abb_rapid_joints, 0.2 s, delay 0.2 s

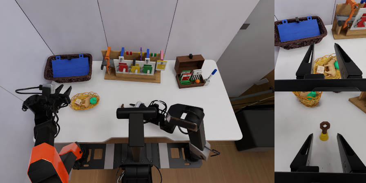R joints 58 115 -22 -78 3 -2, 226 43 65, 47 84 -27, 88 -48 0, 47. L joints 24 59 -34 -11 -33 8, 276 352 229, 95 -16 -26, -16 -99 1, 39. Camera -113 -1 855, 50 -1 -87, -1 -100 0
T_ROB_R: MoveAbsJ [58.0,115.0,-21.7,-78.2,2.6,-2.0], vmax, fine, tool0;
T_ROB_R: g_MoveTo 46.9;
T_ROB_L: MoveAbsJ [24.4,58.8,-33.7,-11.1,-33.0,8.3], vmax, fine, tool0;
T_ROB_L: g_MoveTo 39.2;

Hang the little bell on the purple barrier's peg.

T_ROB_R: MoveAbsJ [57.6,121.2,-30.2,-75.8,3.9,-2.4], vmax, fine, tool0;
T_ROB_R: g_MoveTo 46.2;
T_ROB_L: g_MoveTo 39.0;
